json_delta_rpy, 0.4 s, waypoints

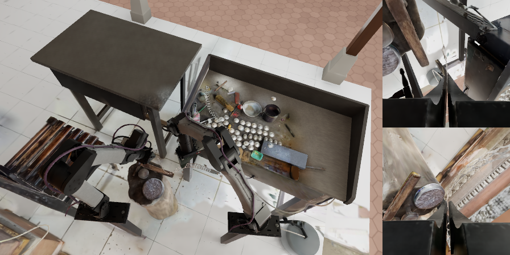R 238 1 -6, -35 -20 -92, -82 -41 40, 2. L 271 153 -1, 45 -14 -88, 80 -37 47, 1. Camera -147 -41 969, 52 2 -85, 8 -100 3

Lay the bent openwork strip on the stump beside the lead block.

{"right": {"position": {"x": 1.2, "y": 0.1, "z": -0.1}, "rotation": {"roll": 0.0, "pitch": -0.6, "yaw": -0.5}, "grip": 0.32}, "left": {"position": {"x": 0.0, "y": 0.1, "z": -0.1}, "rotation": {"roll": 0.1, "pitch": 0.0, "yaw": 0.0}, "grip": 0.00}}
